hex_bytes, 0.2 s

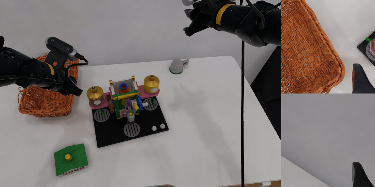R 145 304 521, -35 37 86, 76 -42 49, 20. L -219 465 391, 5 83 55, 88 23 -42, 25. Camera 695, 0 80 60, 100 0 0

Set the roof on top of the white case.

800800800800800800CDE5867B37EC8168AA914B29
